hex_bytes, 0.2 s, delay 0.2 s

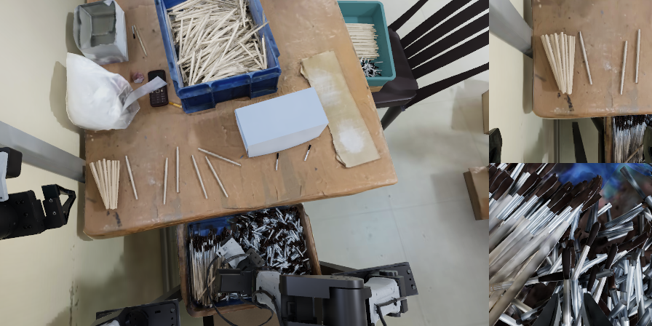R -22 900 -38, -27 91 31, 72 -3 70, 16. L -362 465 74, -6 89 44, 99 -1 15, 98. Camera 760, 0 96 29, 100 0 0

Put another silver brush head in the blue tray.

8918E964B76C84A8EFAB4800800800800800800000
